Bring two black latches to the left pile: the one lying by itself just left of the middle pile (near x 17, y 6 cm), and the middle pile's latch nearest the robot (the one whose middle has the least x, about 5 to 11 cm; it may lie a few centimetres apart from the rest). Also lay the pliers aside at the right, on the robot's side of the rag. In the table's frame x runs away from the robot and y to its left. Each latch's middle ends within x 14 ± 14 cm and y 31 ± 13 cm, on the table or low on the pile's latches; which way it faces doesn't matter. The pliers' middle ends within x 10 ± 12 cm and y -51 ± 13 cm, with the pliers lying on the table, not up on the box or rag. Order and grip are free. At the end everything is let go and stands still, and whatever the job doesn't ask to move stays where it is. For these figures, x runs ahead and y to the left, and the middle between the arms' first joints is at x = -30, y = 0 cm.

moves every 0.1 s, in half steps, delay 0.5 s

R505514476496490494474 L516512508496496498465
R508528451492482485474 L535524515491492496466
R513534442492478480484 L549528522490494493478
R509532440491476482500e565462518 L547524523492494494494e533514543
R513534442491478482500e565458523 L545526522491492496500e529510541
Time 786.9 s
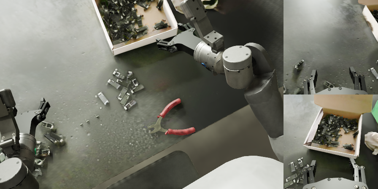C571 R521672354450555567580500559072e603665254 L425679303476558578595499530073e454668179

R514534444492478480500 L547526523489492495500
R512534439490478480500 L549526524490494493500
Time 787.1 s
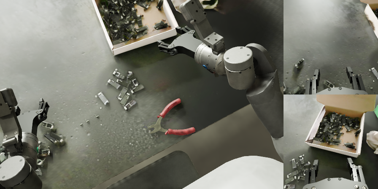C571 R521673352449556565579500562063e605665254 L425680303474559577595499532061e455668180

R511532441491478482500 L547526523492492494500e534506539
R509532440490476484500e549450533 L546528520490492493500e529502536
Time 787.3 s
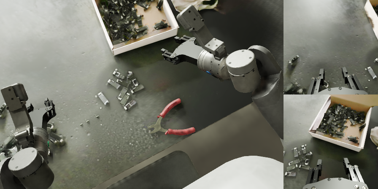C571 R522677344448563557572496569047e612661256 L431684305473563573593498536039e461671186

R512534439491476482500e545446540 L545526522489494495500
R516532445494476481500 L545526522491494496500
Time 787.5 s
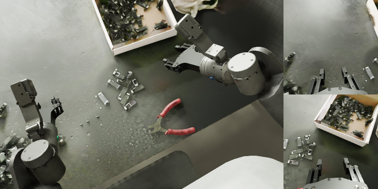C571 R523681339448568551566494575047e618657258 L435687307472566569592499539039e465672190

R510532443491478482500 L548526521491492496500
R511532441491478482500 L546528520490492493500e523496536
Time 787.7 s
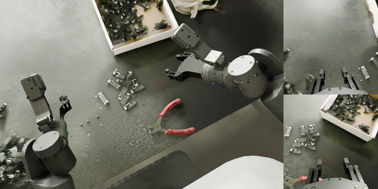C571 R524684333449574544559493580047e622654260 L439689309471569566591498542038e469673195

R508530442491476482500e515456547 L547526523490492493500e511494537
R512532444492476480500e513450555 L539526521490492497500
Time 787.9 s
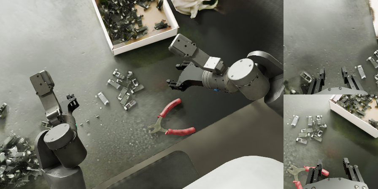C571 R525687327449577538554494584047e626650262 L442692310471572563589498545038e471673197

R514530449494476481500 L547526523491494496500
R514532444493478483500 L546528520489492495500
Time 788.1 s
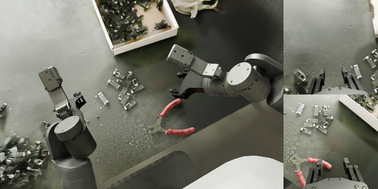C571 R527691320452582530544492590047e630644266 L448695313470575559588498548038e477673202

R514532444491478482500 L544526519489492495500e493492537
R509518469495486488500e492466545 L526514515495498497500
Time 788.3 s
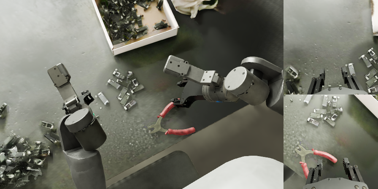C571 R527695314455586523536494593047e631641270 L452698314470578555586498551038e480673206

R506516483498488490500 L514514511496498500500
R506522474496486489500 L520520510495494497500
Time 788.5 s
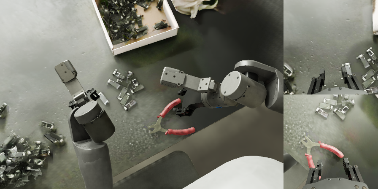C571 R529698308460590517527494596047e632637275 L456701316469580551584499554038e482672210

R506522470496488489500 L526520510493496496500e489494523
R505512485498492495500 L514510509
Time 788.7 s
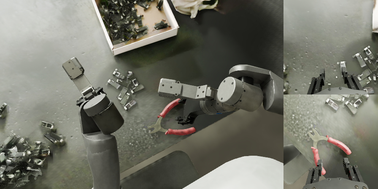C571 R530701301464593510519497598047e631633280 L461704318469583546582499557038e484671213

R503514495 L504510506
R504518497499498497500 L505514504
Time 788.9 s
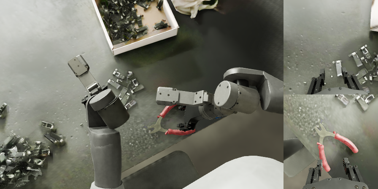C571 R531703298467594507514498599047e630630284 L463706319469584544582499558038e483670215

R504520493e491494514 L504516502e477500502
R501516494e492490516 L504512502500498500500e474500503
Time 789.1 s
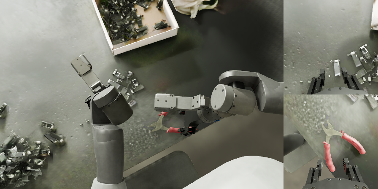C571 R531706295471596504509499600047e629629287 L466708320470586542580499559038e483670217

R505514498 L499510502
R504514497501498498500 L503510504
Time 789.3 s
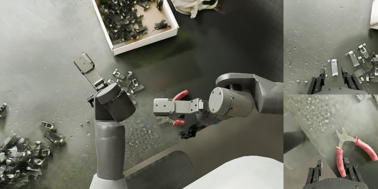C571 R531707293472596502507499600047e628628289 L467709321470586541580500560038e482670219

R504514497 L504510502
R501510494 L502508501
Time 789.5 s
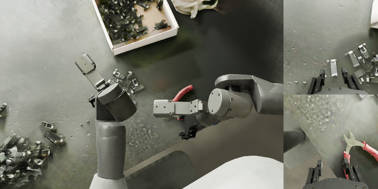C571 R532709292472596502506500600047e628628290 L468711321470586541580500560038e481670219

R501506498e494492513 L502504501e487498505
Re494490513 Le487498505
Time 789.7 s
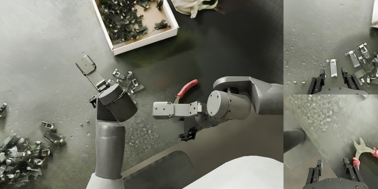C571 R532710292473596501506500600047e627627291 L468712321470586540580500561038e478670219

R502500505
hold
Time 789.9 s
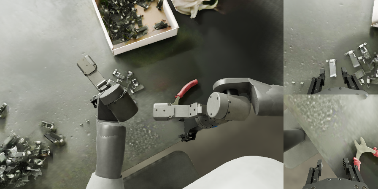C571 R532712292473596502505500600047e627627291 L468713321470586540580500561038e478670219

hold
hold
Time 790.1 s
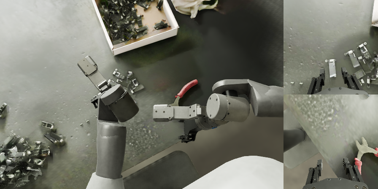C571 R532712291473596501505500600047e626627291 L468714321470586540580500561038e477670219

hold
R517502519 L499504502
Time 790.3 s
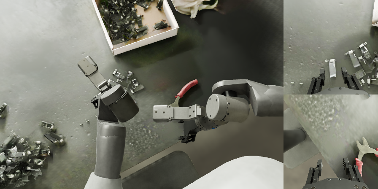C571 R532713291473596501505500600047e626627292 L468714321470586540580500560038e476670219

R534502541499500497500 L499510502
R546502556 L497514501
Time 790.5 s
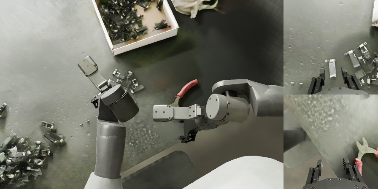C571 R532713291473596502505500600047e626627292 L468714321470586540580500560038e476670219

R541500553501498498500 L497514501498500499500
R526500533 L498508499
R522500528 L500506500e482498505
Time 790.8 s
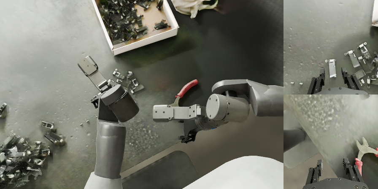C571 R532713291473596501505500600047e627626292 L468714322470586540580500560038e476670219

R522500528 L500508500e479498503
R526502533 L495506502
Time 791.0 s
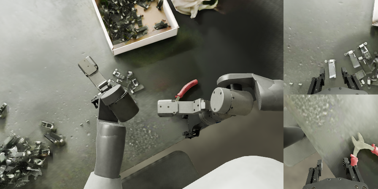C571 R536713296474597501504501600047e628622293 L468715322470586540580500560038e476670219

R516502521 L499504502
R512510512 L500504500
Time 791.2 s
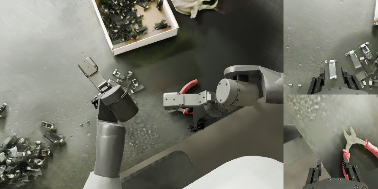C571 R540713300475597500503500600047e630618292 L468717322470587540580500560038e475669219

R507514508 L500504500
R506516505 L500506500
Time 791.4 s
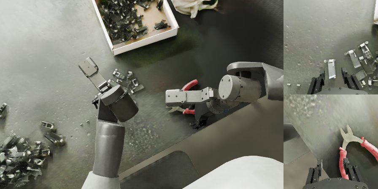C571 R542713303474597500503501600047e631616292 L468717322470587540580500561038e474669219

R505514504 L500504500e483498503
R505514504 L498504499e480498504
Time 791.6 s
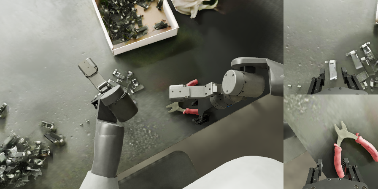C571 R544713305475597500503500600047e632615292 L468718322470587540580500560038e473669219

R505514504 L496502500
R504514502 L500504500
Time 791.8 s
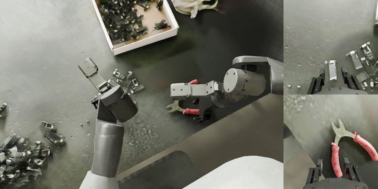C571 R545714307475597501503500600047e632614292 L468718322470587540580500560038e473669219

R502508501
R501504498
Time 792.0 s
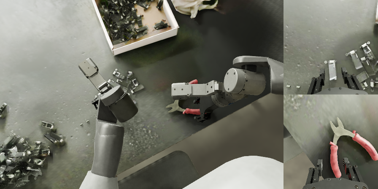C571 R546715308475597501504500600047e632615292 L468719322470587540580500560038e472669220

hold
hold
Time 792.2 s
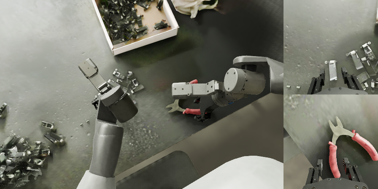C571 R546717308475597501504500600047e632615292 L468719322470587540580500561038e470669220

hold
hold
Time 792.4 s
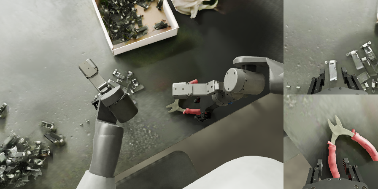C571 R547718309475597501504500600047e632615292 L468720322470587540580500560038e470669220

R500506500 L500504500
R500512500 L500510500
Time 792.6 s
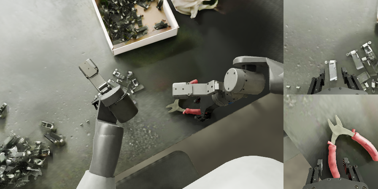C571 R547718309475597501504500600047e632615292 L468720322470587540580500560038e470669220

R500514500 L498512499
R500512500 L498510499
R500512500 L498510499
R500512500 L500512500
R501512498 L500512500e487496505
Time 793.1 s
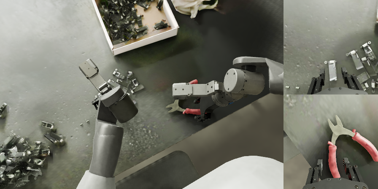C571 R547719309475597501503500600047e631616292 L468720322470587540580500560038e470669220

R500512500 L500512500e484496506
R500512500 L496510498
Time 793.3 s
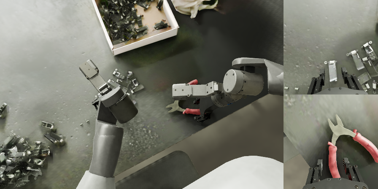C571 R547720309475597501503500600047e631616292 L468721322470587540580500560038e470669220

R500510500 L499512497
R500500500 L500500500
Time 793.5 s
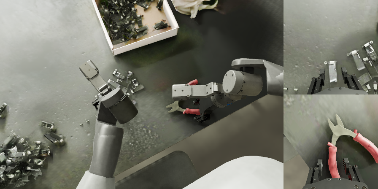C571 R547721309475597501503500600047e631617292 L468722322470587540580500560038e469669220

R500500500 L500500500500500500500
hold
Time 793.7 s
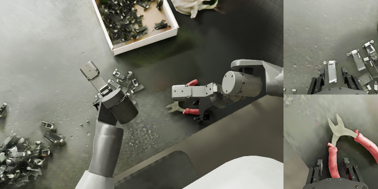C571 R547723308475597501503500600047e631617292 L468724322470587540580499561038e468669220

hold
hold
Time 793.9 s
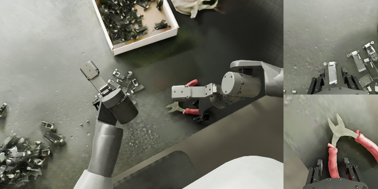C571 R547724309475597501503500600047e630618292 L468724322470586540580500560038e468668220

hold
R500500500500500500460 L501502498500500500462
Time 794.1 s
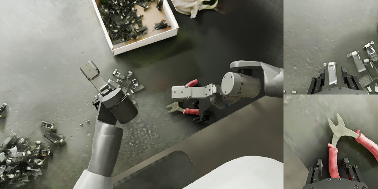C571 R547724308475597501503500600047e630618292 L468724323470586540580500560038e467668220

R500500500500500500460 L501502498500500500462
R500500500500500500467 L500500500500500500476
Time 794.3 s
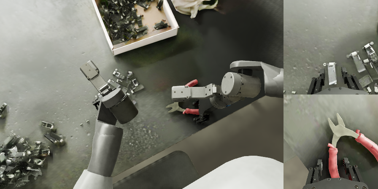C571 R547724308475597501503500600047e630618292 L468724323470586541580499560038e467668220

R500500500500500500481 L500500500500500500485
R500500500500500500481 L500500500500500500485
R500500500500500500481 L500500500500500500485
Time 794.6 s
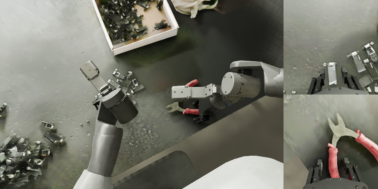C571 R547724308475597501503500600040e630618292 L468724323470586541580499560032e467668220

hold
hold
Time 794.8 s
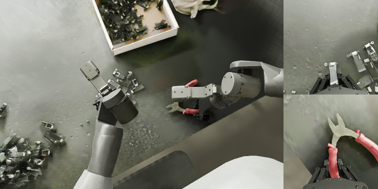C571 R547724308475597501503500600019e630618292 L468724322470586540580499560016e467668220

hold
hold
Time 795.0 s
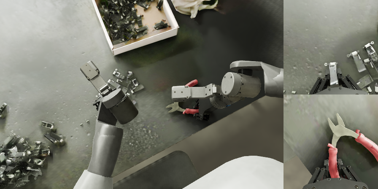C571 R547724308475597501503500600019e630618292 L468724322470586540580499560016e467668220

R503468504 L496470500
R507436508 L492440498
R524424534502508501490 L468426498503516499490
R542428551502514501490 L445428493503530499490
R549448555503514499490 L427448491502526501490
R541464549502512501490 L436464494502522501490
R542480547502512501490 L438478490502522501490
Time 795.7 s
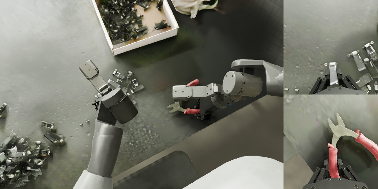C571 R548720308475597500504501600019e631616292 L467720322469587540580500560016e467668220

R548488552503512499490 L436484491502522501490e409468476
R549496550500512500490 L432494489501520503490e399456475
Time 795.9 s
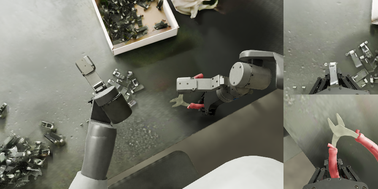C571 R551713312475597500507501600019e634611290 L464713321474587542585500553016e464668218

R548502552502512501490 L430498488500522504490
R548508552503512499490 L435504486499522502490
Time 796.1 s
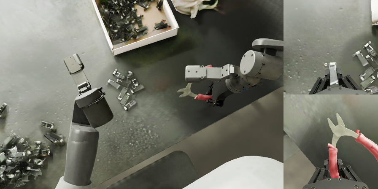C571 R555708317475597502512501599019e637606288 L458709320478587545590499544016e457668216

R548510548501512498490 L433508487501522503490
R548510548500510500490 L433510487501522503490e417430478
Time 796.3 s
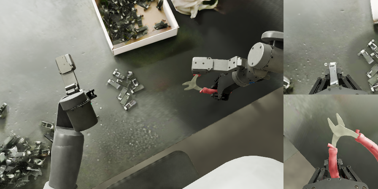C571 R560707321475597503516501599019e638604286 L452708319483587547593499536016e450665213

R550512549500510500490 L433510487498522504490e422422482
R550512549501512498490 L428508487497522505490
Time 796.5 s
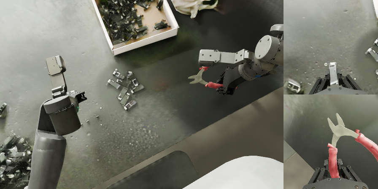C571 R565707326475597504520501598019e639602285 L446707318487586548596499529016e440661210

R547512545501512498490 L433508487499520502490
R545514544500512500490 L433514487499520502490
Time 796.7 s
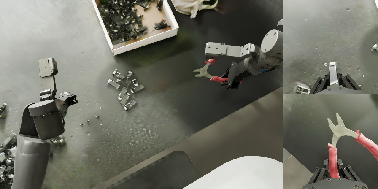C571 R569708331475597506524500597019e639602285 L440708316491586550598499520016e432656207

R547518545500512500490 L433516487501520503490
R527512527500506500490 L460510491499512502490
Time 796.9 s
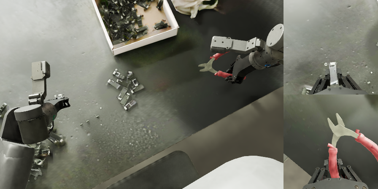C571 R574709336475597507527500596019e639602285 L434709315496586551599498511016e425650205

R519518520500504500490 L468516493499506502490
R519524520500504500490 L475522497500508500490
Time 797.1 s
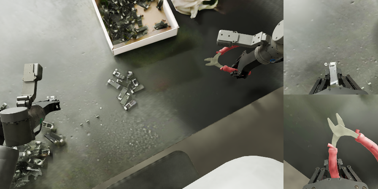C571 R579710341476597508531500595019e639602285 L428710314500586551600499503016e419643204

R523526520 L468526493499508502490
R513514511 L479512498
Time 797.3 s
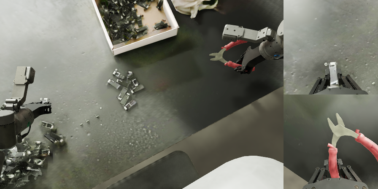C571 R584712346476597509535500594019e639603285 L422712313504586551600499494016e416639202

R505514504 L489512499
R501518503 L495516502
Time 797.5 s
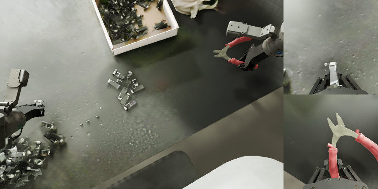C571 R586713348476597510537500593019e638604286 L418713312505586550600500491016e414636202

R502520501 L499518502
R504518502 L501518498
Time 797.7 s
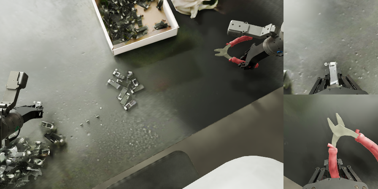C571 R588716350477597510538499592019e637605287 L416716311507586550599500487016e414635202

R504516502 L501516498
R502514501 L500516500
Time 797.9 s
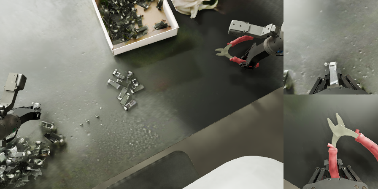C571 R589717351477597510538500592019e637606288 L414718311507586550599500486016e413635203

R501514503 L500516500
R501512503 L500512500
